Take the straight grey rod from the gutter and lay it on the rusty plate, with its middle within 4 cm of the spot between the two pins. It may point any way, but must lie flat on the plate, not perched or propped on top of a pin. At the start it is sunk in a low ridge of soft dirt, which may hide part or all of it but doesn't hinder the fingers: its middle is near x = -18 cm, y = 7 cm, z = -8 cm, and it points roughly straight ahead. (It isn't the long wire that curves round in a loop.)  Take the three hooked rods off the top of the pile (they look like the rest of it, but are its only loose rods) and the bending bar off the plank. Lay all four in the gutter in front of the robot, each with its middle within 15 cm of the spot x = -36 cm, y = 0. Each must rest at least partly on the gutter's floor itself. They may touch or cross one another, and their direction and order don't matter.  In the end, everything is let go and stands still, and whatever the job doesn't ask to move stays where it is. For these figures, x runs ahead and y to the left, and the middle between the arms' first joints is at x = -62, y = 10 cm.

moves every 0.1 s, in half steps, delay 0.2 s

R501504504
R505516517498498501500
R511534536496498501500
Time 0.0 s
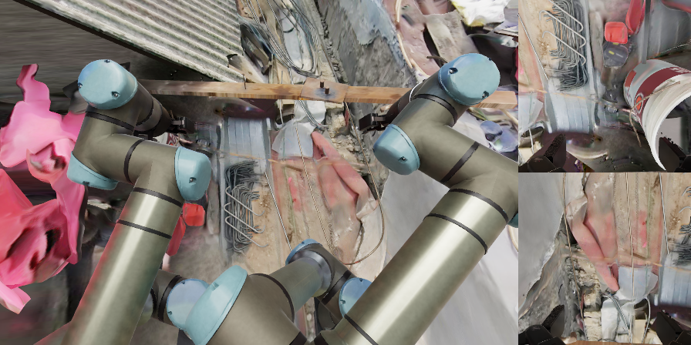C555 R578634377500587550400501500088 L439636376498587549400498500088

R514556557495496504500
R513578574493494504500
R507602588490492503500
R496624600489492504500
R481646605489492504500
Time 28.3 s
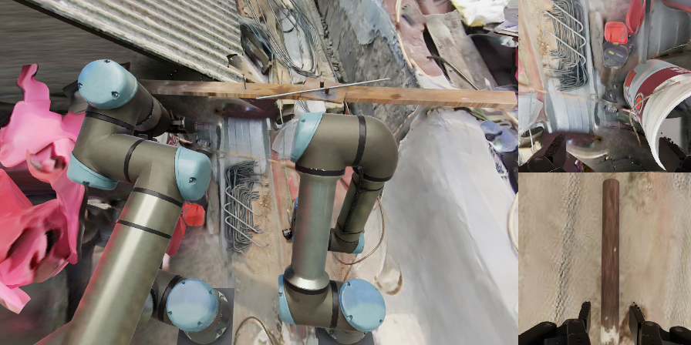C555 R538783360499600500402499479041 L439636376498587549400498500088

R500492500
hold
hold
hold
hold
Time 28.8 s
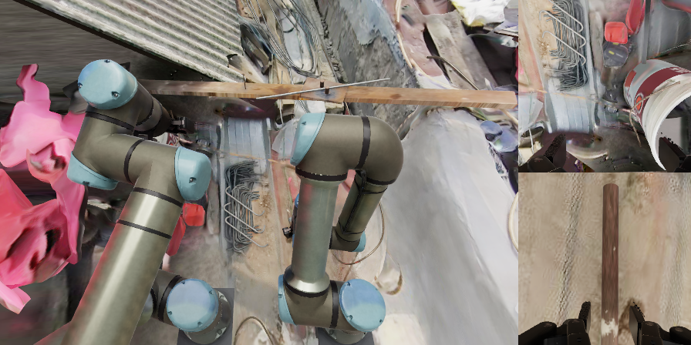C555 R538779360499600500402499479041 L439636376498587549400498500088

R490500509501494497500
R465500536503482497500
R423494575507464496500
R373484603509446495500
R324466612513434494500
R284448600513430496500
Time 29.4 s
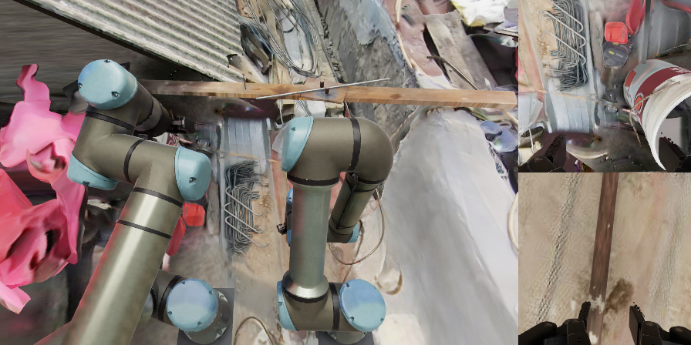C555 R529779368501600502406502466041 L439636376498587549400498500088

R264432575514432498500
R267424545512438498500
R302430517512450498500
R367450502508468498500
R441476498504486499500
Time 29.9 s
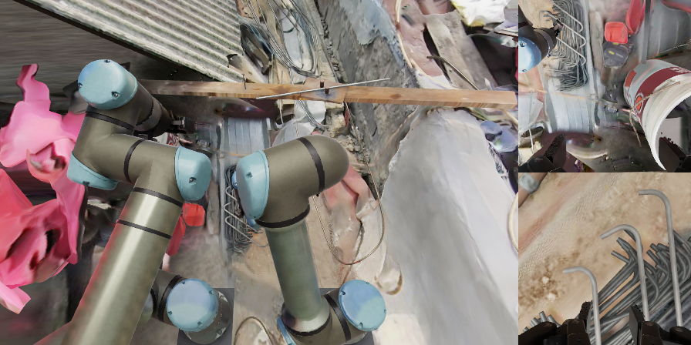C555 R481766385500599513435510425041 L439636376498587549400498500088

R485492500
hold
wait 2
R501534497
R507600489500502500500
R511628482
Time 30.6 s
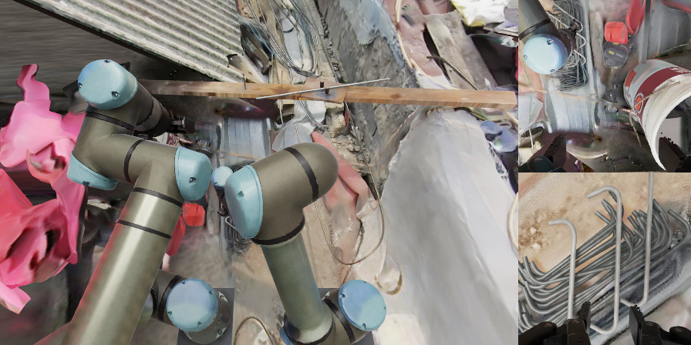C555 R469762385499599515442512419041 L439636376498587549400498500088

R510588484
R504528492
R501504497
hold
hold
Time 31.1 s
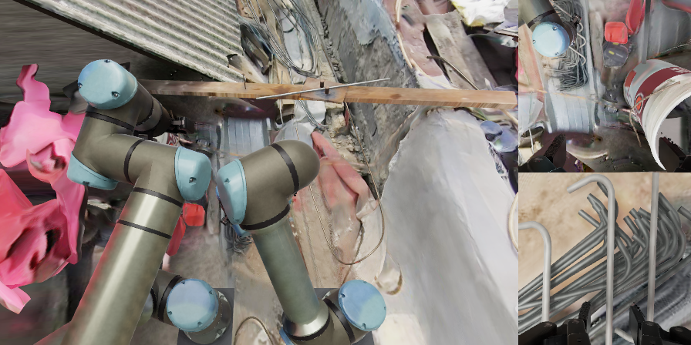C555 R471778383499599515442512420041 L439636376498587549400498500088

R502502499500500500460
R502502499500500500460
R502500499500500500462
R500500500498500501478
R500500500498502501493
R502500499500500500494
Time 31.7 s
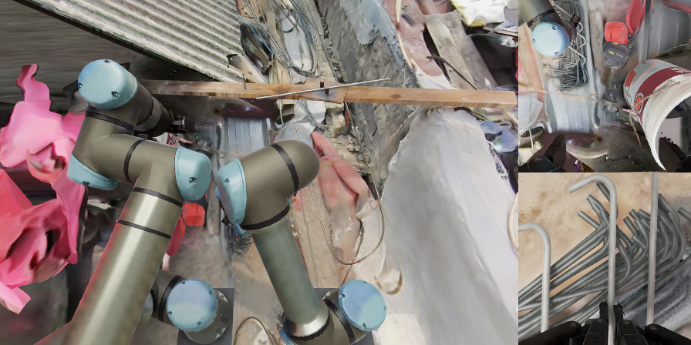C555 R471778383499599515442512420007 L439636376498587549400498500088

R501488497500500500494
R501476497
R499466496
R499466496
R498466494
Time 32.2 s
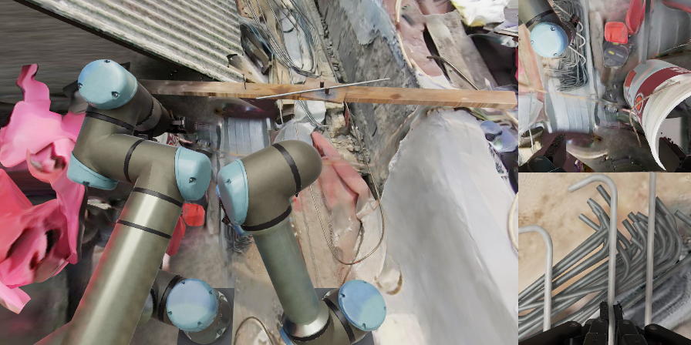C555 R471776383499599515442511420006 L439636376498587549400498500088

R499466496
R499466496
R499474498
R499486498
hold
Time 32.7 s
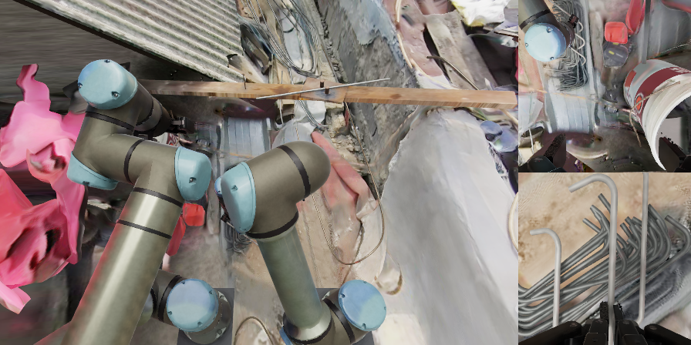C555 R471769382499599515442511420006 L439636376498587549400498500088

hold
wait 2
R514502498502506499494
R553510489503522497494
R608518476507544496494
R655518459510564493494
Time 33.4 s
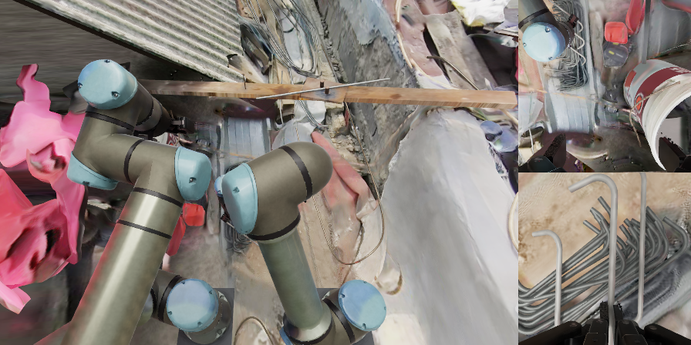C555 R472768381500599515440512421006 L439636376498587549400498500088

R676512440514576491494
R678502427516578491494
R662494423517572493494
R631488431515560493494
R585488452510540497494
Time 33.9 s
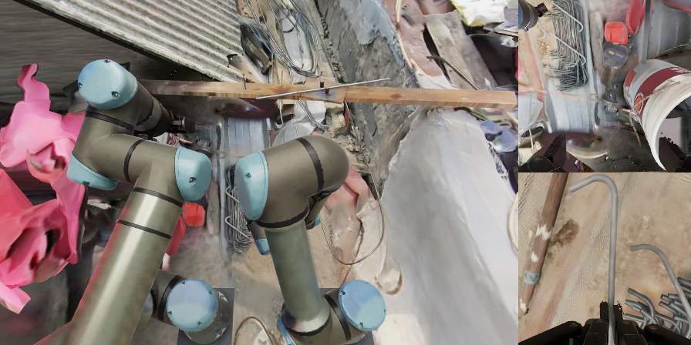C555 R506771369515597521410522461006 L439636376498587549400498500088

R539492477506518498494
R511498494
hold
hold
hold
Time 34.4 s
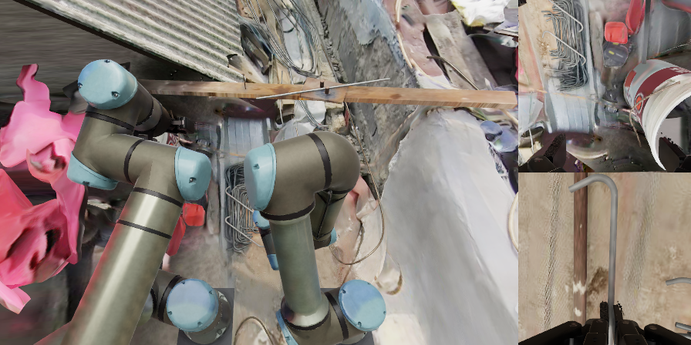C555 R521769361522595522405526484006 L439636376498587549400498500088

hold
R498520507
R497564516
R497608522
R499604515
R500560506
R501516502
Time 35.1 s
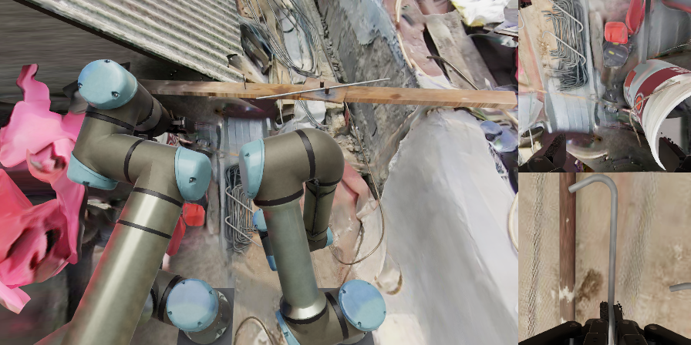C555 R520781364522595522405526484006 L439636376498587549400498500088

hold
hold
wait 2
R498500501500500500535
R498500501500500500535
R498500501500500500534
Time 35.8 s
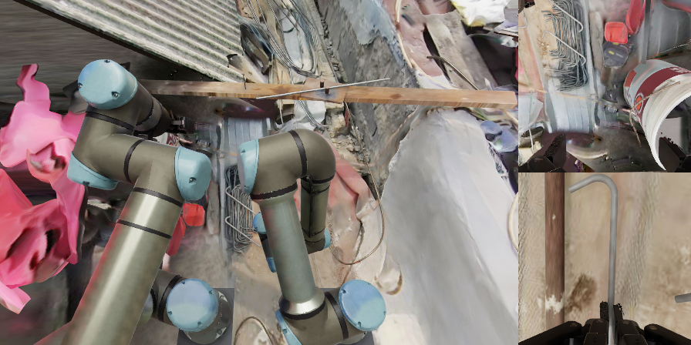C555 R520786364522595522405526484006 L439636376498587549400498500088

R500500500500500500521
R500488500500500500507
R500476500
R500464500
R500474500
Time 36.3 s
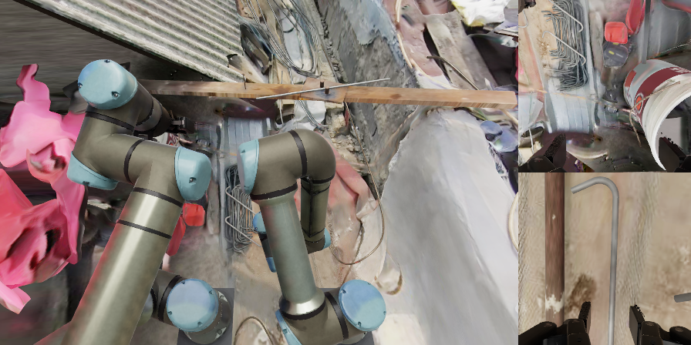C555 R520785364522595522405526484040 L439636376498587549400498500088

R500486500
hold
hold
hold
R489498504498494501500
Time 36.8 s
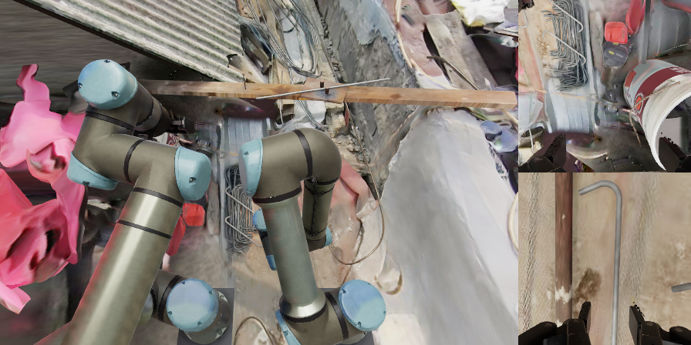C555 R520781364522595522405526484040 L439636376498587549400498500088

R453494517495478504500
R405486532491456505500
R360472542488438508500
R334456538486426509500
R322438529487422511500
R330430514488426510500
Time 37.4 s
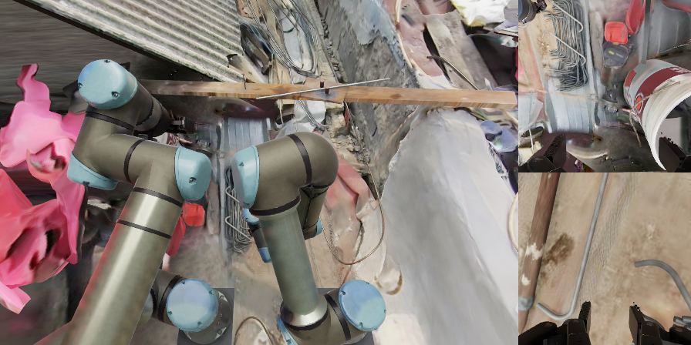C555 R503778369513597521412521457040 L439636376498587549400498500088

R358432503492438509500
R407452498495460506500
R458478499499480503500
R487494500
hold
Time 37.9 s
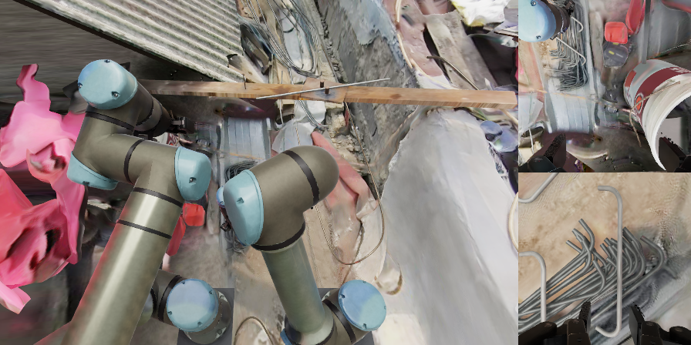C555 R472765371498599516441512420040 L439636376498587549400498500088

hold
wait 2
R499534498
R505598490500504500500
R509626482
R510586484
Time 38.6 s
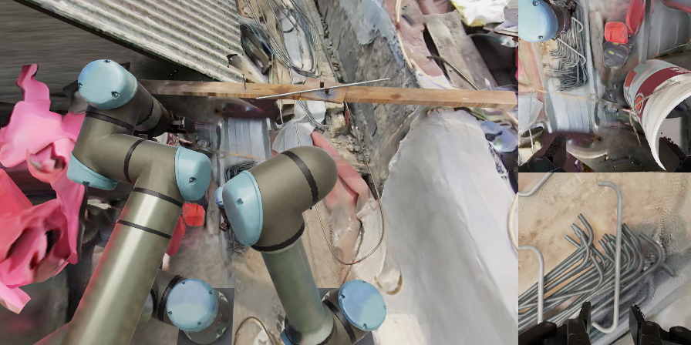C555 R471768371497599516442512419040 L439636376498587549400498500088

R505528494
hold
hold
hold
R502502499500500500460
R502502499500500500460
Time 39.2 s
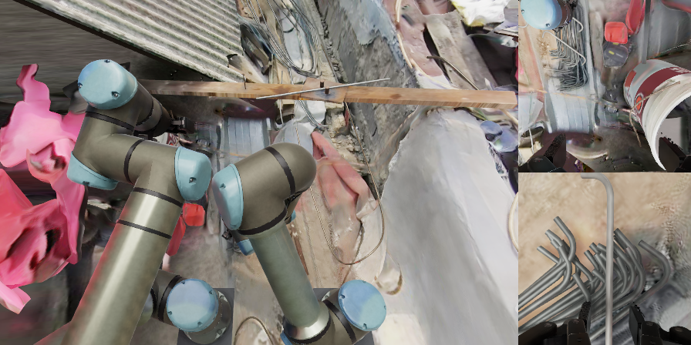C555 R473781369497599516441511420040 L439636376498587549400498500088

R502502499500500500463
R501502497500500500479
R501502497500500500493
R501500497500500500493
R501488497500500500493
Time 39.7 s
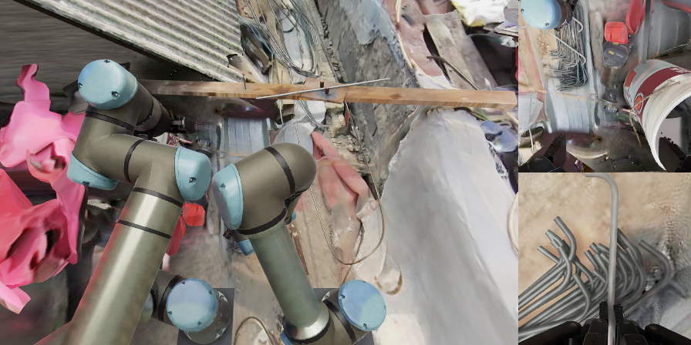C555 R473781369497599516441512420007 L439636376498587549400498500088

R501476496
R501466496
R500466494
R500466494
R498470494
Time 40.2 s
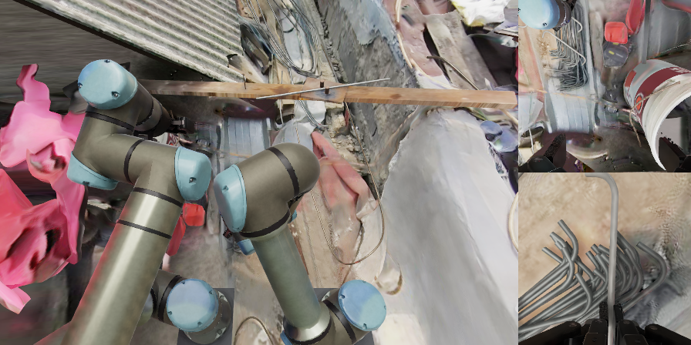C555 R473777369497599516441512420007 L439636376498587549400498500088

R499482498
R499494498
hold
hold
R511498501499506498493
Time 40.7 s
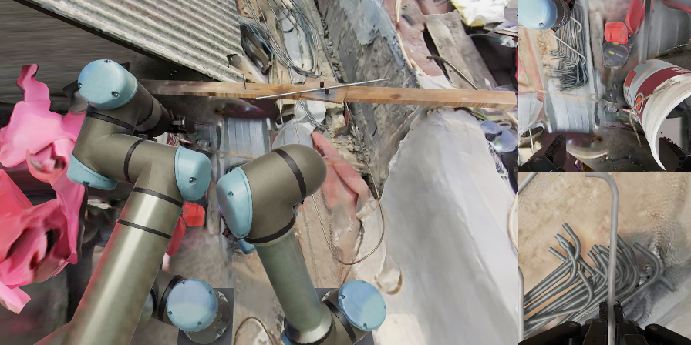C555 R473773368497599516441512420007 L439636376498587549400498500088

R543498497501522497493
R589496491505544494493
R627492483510564493493
R648486476512574490493
R650482469513578489493
R640478464514572491493
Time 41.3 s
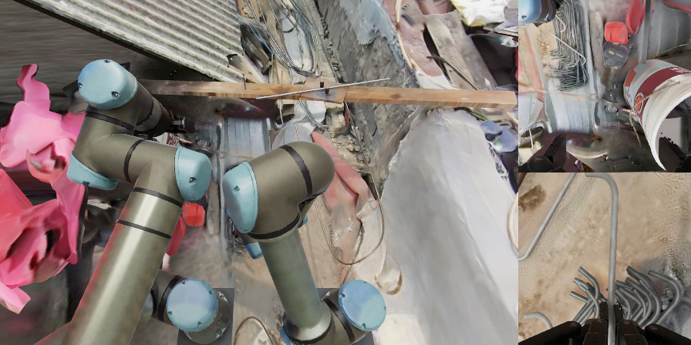C555 R489772366506598519421517441007 L439636376498587549400498500088

R613480466515560493493
R574484475509538495493
R532492490505518496493
R508496498
hold
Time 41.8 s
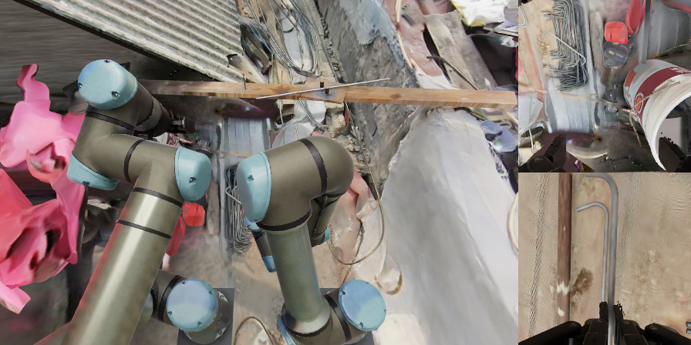C555 R515769359522595522405525483007 L439636376498587549400498500088

hold
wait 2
R498520507
R495564516
R495608523
R499604515
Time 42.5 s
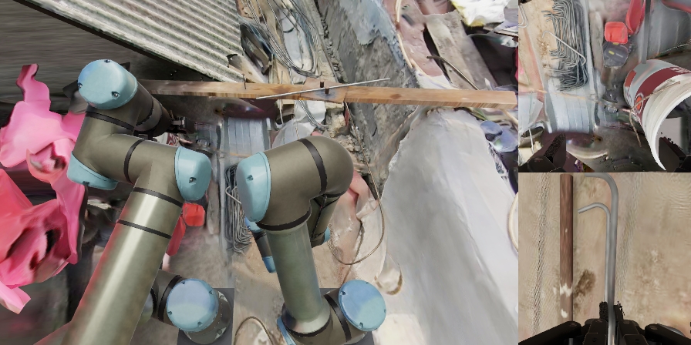C555 R515770359522595522405526484007 L439636376498587549400498500088

R502560506
R501516502
hold
hold
hold
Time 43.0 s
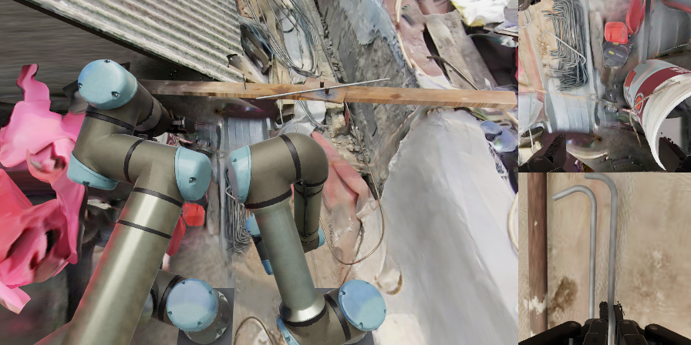C555 R515785361522595522405526484007 L439636376498587549400498500088

R498500501501500502534
R500500500501500502534
R500498500501500502533
R501500497498500501520
R499488498498500501507
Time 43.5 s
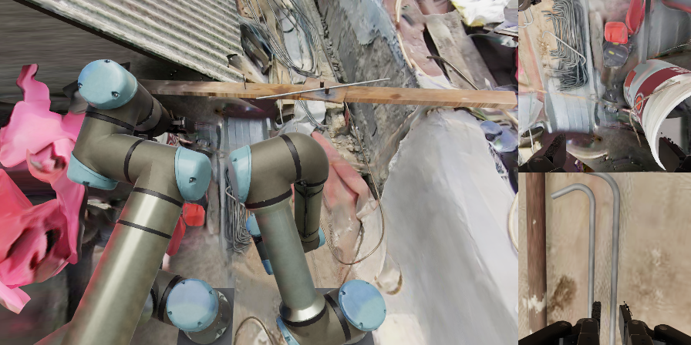C555 R515785362522595522405525484027 L439636376498587549400498500088

R500476500
R501466502
R500466500
R500466500
R500478500
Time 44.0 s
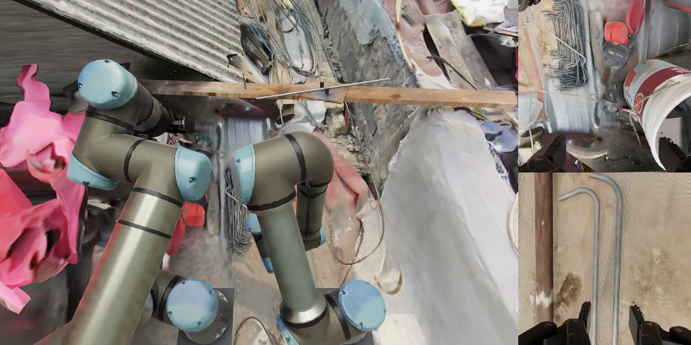C555 R515781361521595522404525484040 L439636376498587549400498500088

R500490500
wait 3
R490500509500496500500
R464502539496482501500
R425500582490466503500
R387488622487448506500
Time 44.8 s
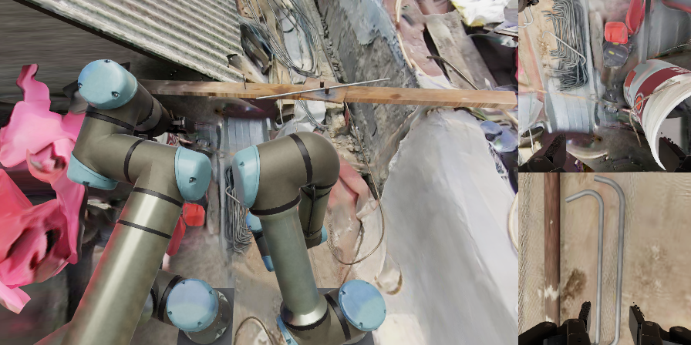C555 R514778362521595522405525483040 L439636376498587549400498500088

R364468642485440507500
R352444648486432509500
R353422639488434508500
R367412618490438509500
R394416588494452508500
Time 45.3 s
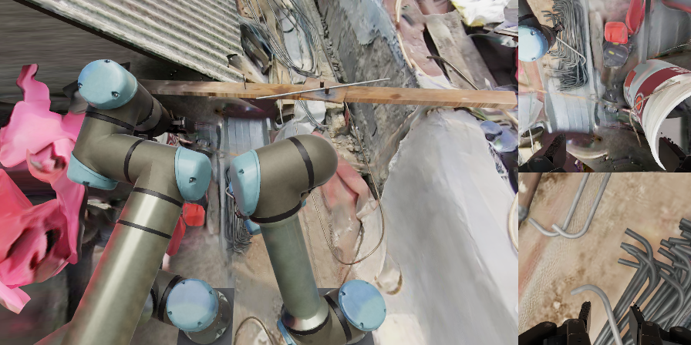C555 R488772390508598518420517443040 L439636376498587549400498500088

R431440555495468506500
R468470525499486503500
R491492505
hold
hold
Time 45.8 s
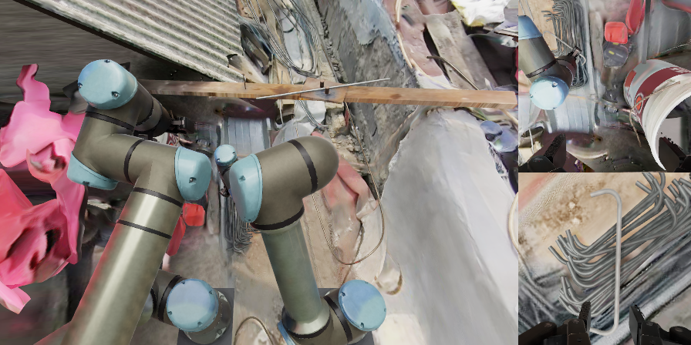C555 R470759405499599514439511422040 L439636376498587549400498500088

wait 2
R499534498
R503598491500502500500
R507628483
R508588485
R504528492
hold
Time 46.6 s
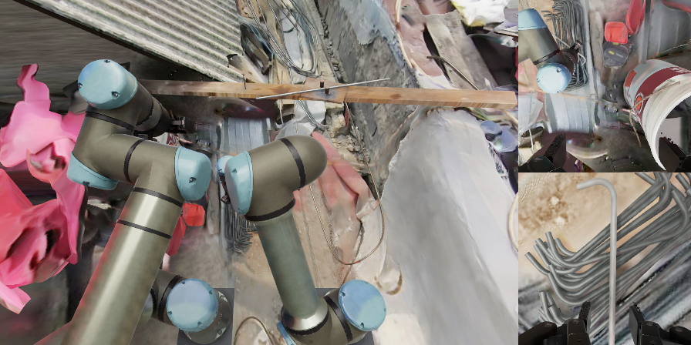C555 R470773403499599515438511422040 L439636376498587549400498500088

hold
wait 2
R500502500500500500460
R500500500500500500460
R500500500500500500462
R500502500500500500479
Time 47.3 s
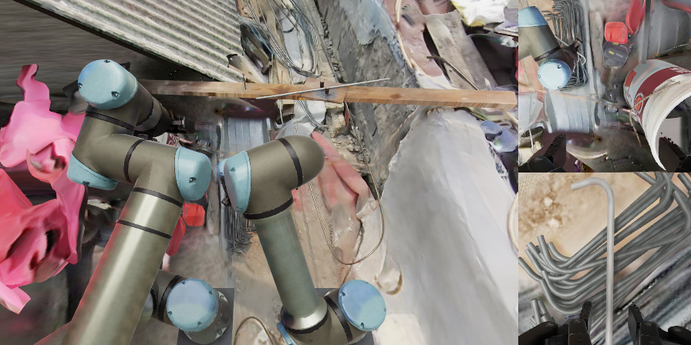C555 R471775403499599515438511422030 L439636376498587549400498500088

R500502500500500500494
R500502500500500500494
R501490497500500500494
R501478496
R500466494
R499466496
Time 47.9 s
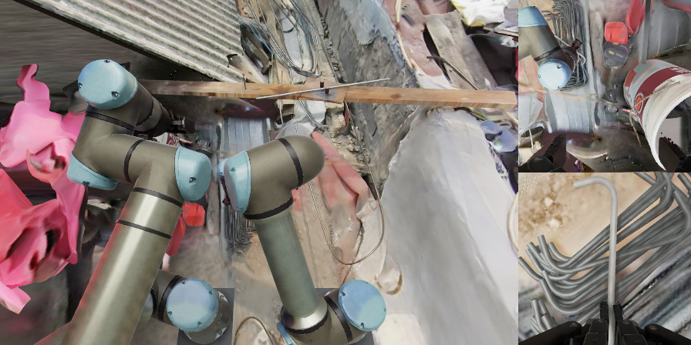C555 R471774403499599515438511422006 L439636376498587549400498500088

R499466496
R499472496
R499482498
R499494498
hold
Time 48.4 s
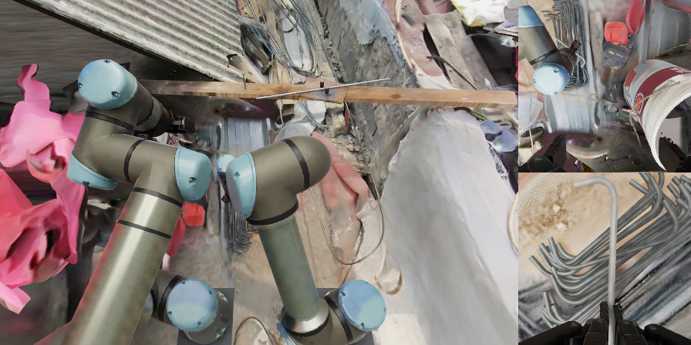C555 R471767402499599515438511422006 L439636376498587549400498500088

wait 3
R506502494500504500494
R522508476501514497494
R544516448503526497494
R568520422505538494494
R586522399506546494494
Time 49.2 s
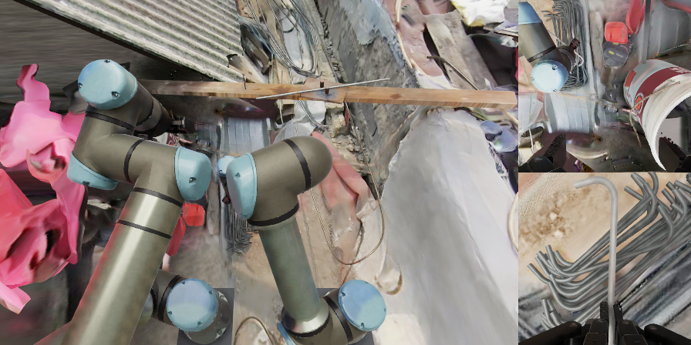C555 R473768399501599515434512426006 L439636376498587549400498500088

R598516387510552491494
R604510379512554492494
R604502377512554492494
R600496384513552494494
R588490399513544494494
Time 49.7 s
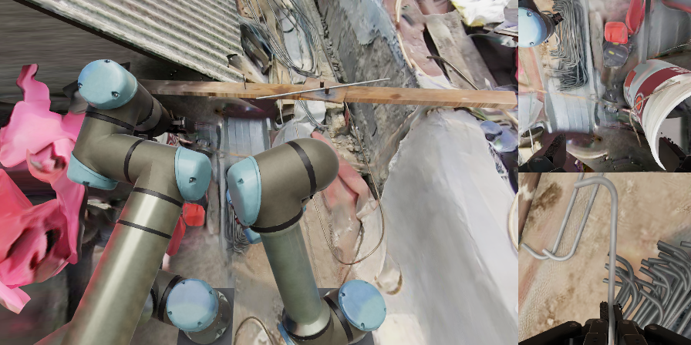C555 R493771375513597519413520456006 L439636376498587549400498500088

R570488421511534496494
R543490449508522498494
R518496478504510499494
R505498496
hold
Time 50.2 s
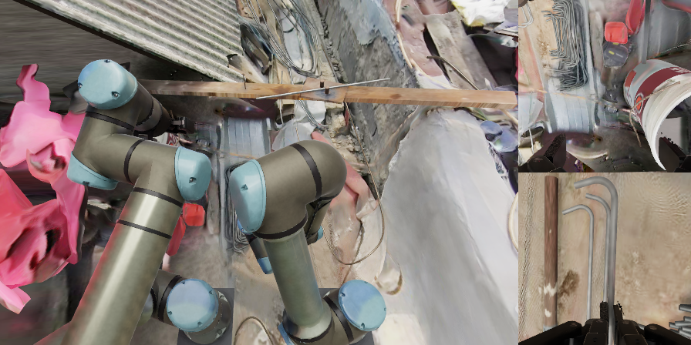C555 R509770356522595522405526484006 L439636376498587549400498500088

hold
hold
R497520505
R495566516
R496610520
R499606515
